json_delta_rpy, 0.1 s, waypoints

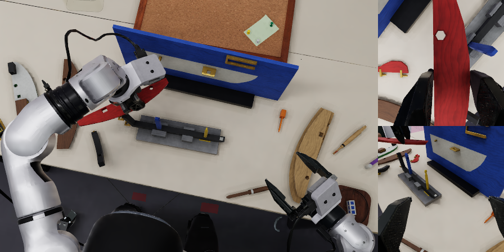R 240 -215 162, 62 76 -20, 77 -63 0, 80. L 336 110 131, 12 -21 -97, -77 -64 4, 34. Camera 82 -54 940, 26 5 -96, 20 -98 0

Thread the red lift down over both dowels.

{"right": {"position": {"x": 0.1, "y": 0.0, "z": 0.1}, "rotation": {"roll": -0.1, "pitch": -0.3, "yaw": 0.5}, "grip": 1.00}, "left": {"position": {"x": -25.1, "y": -86.8, "z": 13.8}, "rotation": {"roll": -0.3, "pitch": -1.9, "yaw": -27.2}, "grip": 0.00}}
